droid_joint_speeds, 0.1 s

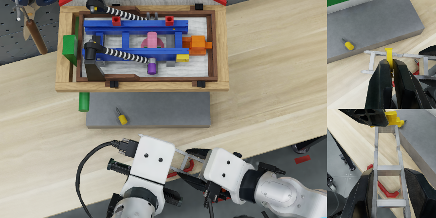R joints -18 -34 51 3 20 -3 1, 208 -5 57, 53 71 -46, 80 -60 1, 35. L joints -16 32 -35 -33 -36 52 28, 232 45 94, 65 -33 -69, -51 -86 -7, 6. Camera 116 59 791, 26 -6 -96, -24 -97 0

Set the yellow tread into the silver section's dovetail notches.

[0.00, 0.00, 0.00, 0.00, 0.00, 0.00, 0.00, 1.00, -0.13, 0.01, -0.08, 0.06, -0.02, 0.05, -0.12, 1.00]
